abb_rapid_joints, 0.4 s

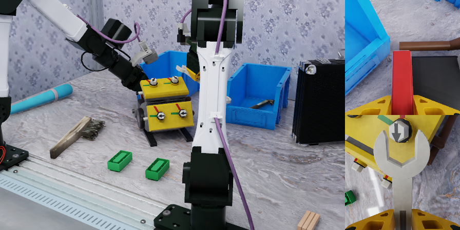R joints 24 116 115 -86 -20 -50, 339 -94 178, -10 32 -94, 95 -24 -18, 14. L joints -20 101 56 2 18 16, 417 111 86, 56 -51 -65, -68 -74 0, 16. Camera -575 -594 513, 78 49 -39, 53 -85 -1
T_ROB_R: MoveAbsJ [23.6,116.2,114.9,-85.6,-19.6,-49.8], vmax, fine, tool0;
T_ROB_R: g_MoveTo 13.8;
T_ROB_L: MoveAbsJ [-20.1,101.4,56.3,2.4,17.8,16.3], vmax, fine, tool0;
T_ROB_L: g_MoveTo 16.1;

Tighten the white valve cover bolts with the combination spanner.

T_ROB_R: MoveAbsJ [23.9,116.9,116.7,-86.0,-21.1,-49.1], vmax, fine, tool0;
T_ROB_R: g_MoveTo 0.0;
T_ROB_L: g_MoveTo 0.0;
